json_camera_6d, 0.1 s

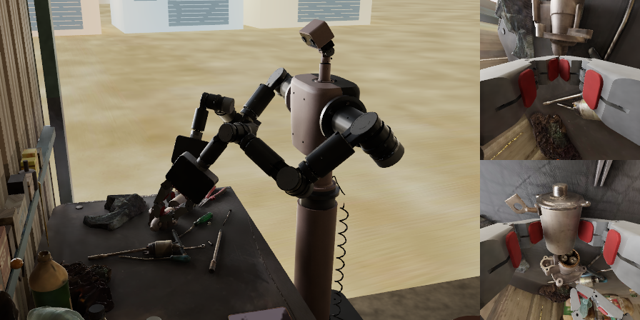R -233 173 1941, -23 97 1, 89 22 -39, 44. L -272 198 1731, -56 67 48, 74 67 -6, 11. Base. Camera 856, 0 -94 -34
{"right": {"position": [-0.233, 0.173, 1.941], "rotation": [0.381, 0.077, 0.921, 0.895, 0.219, -0.389], "gripper": 0.044}, "left": {"position": [-0.272, 0.198, 1.731], "rotation": [0.359, -0.324, 0.875, 0.744, 0.665, -0.059], "gripper": 0.011}, "base": [0.000, 0.000, 0.000]}

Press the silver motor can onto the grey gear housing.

{"right": {"position": [-0.225, 0.176, 1.937], "rotation": [0.407, 0.078, 0.910, 0.875, 0.253, -0.414], "gripper": 0.043}, "left": {"position": [-0.258, 0.186, 1.735], "rotation": [0.386, -0.320, 0.865, 0.744, 0.662, -0.087], "gripper": 0.011}, "base": [0.000, 0.000, 0.000]}
